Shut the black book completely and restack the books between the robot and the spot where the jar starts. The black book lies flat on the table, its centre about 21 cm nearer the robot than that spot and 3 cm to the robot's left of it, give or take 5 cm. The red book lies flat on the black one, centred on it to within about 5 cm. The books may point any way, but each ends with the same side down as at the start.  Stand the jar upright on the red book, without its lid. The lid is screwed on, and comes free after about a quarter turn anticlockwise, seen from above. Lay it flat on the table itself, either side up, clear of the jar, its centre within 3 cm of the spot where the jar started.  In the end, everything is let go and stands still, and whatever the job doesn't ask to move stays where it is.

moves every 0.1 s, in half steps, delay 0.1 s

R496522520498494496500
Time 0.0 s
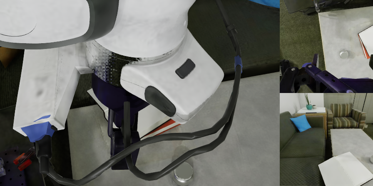C555 R493603298485599502491497600089e384522281

R490544538496488495500
R485564556494482492500
R484558550494484492500
R484558550494484492500
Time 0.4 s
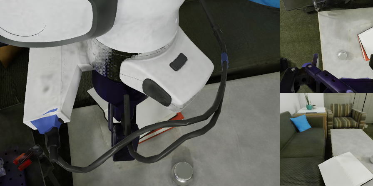C555 R492609304486599499485498599089e384522281

R485558547493484490500
R484564553492484488500
R485554543492486488500
R484556546492486488500
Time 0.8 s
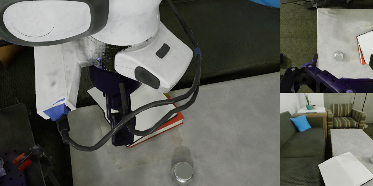C555 R489618312489599496476501597089e384522282

R485558547492486488500
R486564554492486488500
R488554544493488490500
R489558546493488490500
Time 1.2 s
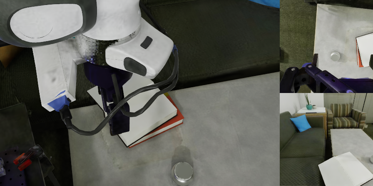C555 R487627320493600493468505595089e385522283

R492562546492486488500
R491568554490486489500
R492558546491488491500
R491560549491488491500
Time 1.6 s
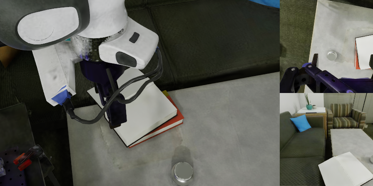C555 R485635327498599489460509591089e387521284

R492562553493486490500
R491568558492484488500
R492558548493488490500
R492560551494488492500
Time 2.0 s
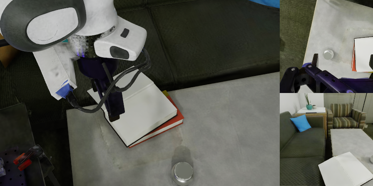C555 R483644335503599486453514587089e392521288

R492562553493486490500
R492570560493484490500
R490560552494488492500
R489564554496488491500
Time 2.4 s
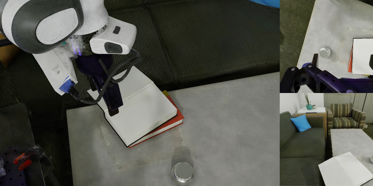C555 R481653342508598483447519582089e398521293

R491564558496486491500
R491570563496484491500
R492560555496488493500
R493562559497486495500
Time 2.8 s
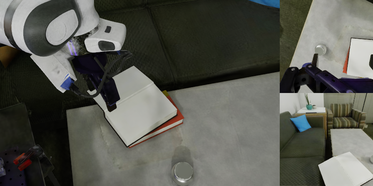C555 R478662349514597481440523577089e406521298

R496564564497482495500
R495570572498478496500
R495560563499484498500
R492564566502482499500
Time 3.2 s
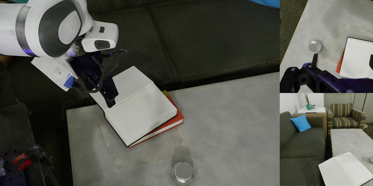C555 R476671356518596481433526570089e415524304

R494566570501478497500
R493572577501474497500
R494562565502480499500
R495566567502478499500
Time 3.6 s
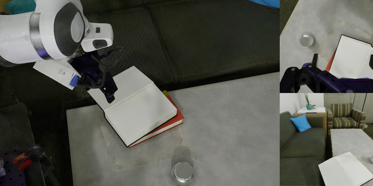C555 R474680364521596483425527560089e424528310

R498568568502476499500
R498574572502474499500
R499564561502480499500
R498566563502478499500
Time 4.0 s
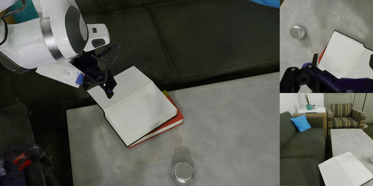C555 R471689373523596485418527550089e432533317

R497570566504476498500
R496574573503472496500
R497564562503478496500
R498568563502478499500
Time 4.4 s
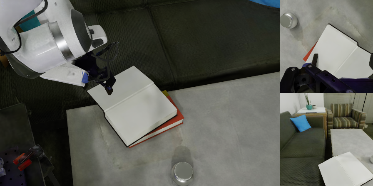C555 R469698380525596488412527538089e438540324

R498572568504476498500
R498578572504472498500
R500566560504478498500
R498572559504474498500
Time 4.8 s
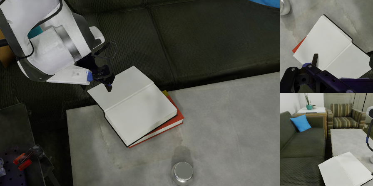C555 R467707388526596492407527526089e442548332

R499576561503470496500
R499580561503468496500
R498590559504468494500
R496596555503470492500
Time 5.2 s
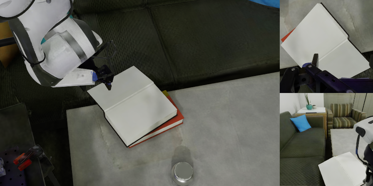C555 R465716395528596495405528511089e445557339

R497602553505470491500
R501578542505480493500
R502580532505478491500
R505584524505476488500
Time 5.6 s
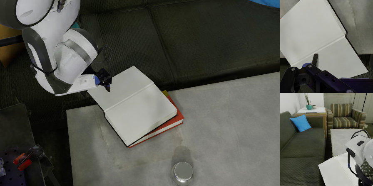C555 R464729400532595500405532497089e445568347

R505594520506472486500
R504580518505480488500
R499584525506478486500
R499584534507476483500
